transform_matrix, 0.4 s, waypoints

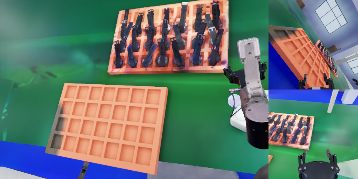R 470 -235 179, 82 10 -57, 13 -99 2, 71. L 120 290 94, 96 1 -28, 24 -54 81, 60. Camera 147 -204 863, 31 39 -87, 14 -92 -36
right matrix: 0.558 0.133 0.819 0.470 0.090 -0.991 0.099 -0.235 0.825 0.018 -0.565 0.179; gripper: 0.071
left matrix: 0.141 0.243 0.960 0.120 0.841 -0.541 0.013 0.290 0.522 0.805 -0.281 0.094; gripper: 0.060

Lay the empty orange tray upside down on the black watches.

left matrix: 0.004 0.168 0.986 0.096 0.957 -0.288 0.046 0.281 0.291 0.943 -0.162 0.064
